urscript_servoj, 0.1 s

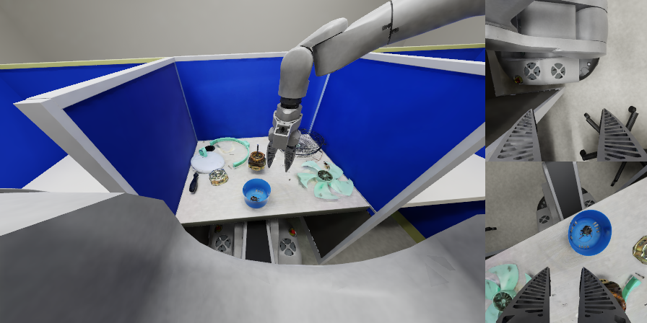R joints 40 -34 -127 -112 19 6 66, 170 -77 171, 0 0 -100, 32 95 0, 58. L joints 166 21 -10 -155 73 15 -65, -179 279 -78, 16 0 -99, -99 0 -16, 119. Base. Head 4 42. Camera -241 28 556, 75 7 -66, 6 -100 -3
servoj([0.6976, -0.5941, -2.2132, -1.9606, 0.3332, 0.1047, 1.1576]) # right
rq_move(133) # right
servoj([2.8901, 0.3589, -0.1680, -2.7136, 1.2729, 0.2564, -1.1276]) # left
rq_move(3) # left
set_base([0.000, 0.000, 0.0000])
set_head([0.0747, 0.7310])

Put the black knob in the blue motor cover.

servoj([0.7275, -0.5989, -2.2613, -1.9373, 0.3336, 0.1549, 1.1425]) # right
rq_move(127) # right
set_head([0.0747, 0.7298])
